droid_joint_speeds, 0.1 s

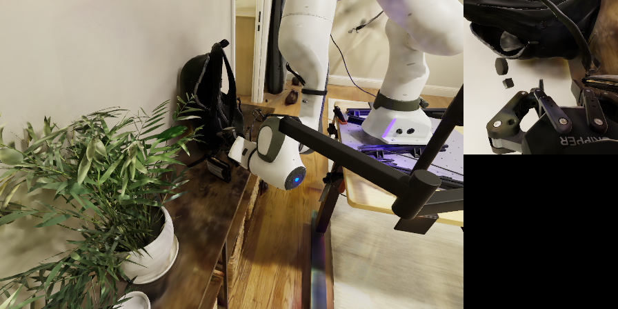R joints 24 51 21 -113 -102 91 69, 549 205 185, 74 -63 -24, -20 13 -97, 51. Camera 340 848 656, 20 -76 -62, -97 -26 0

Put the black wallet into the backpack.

[0.07, 0.06, 0.00, -0.03, -0.05, 0.01, -0.62, 0.36]
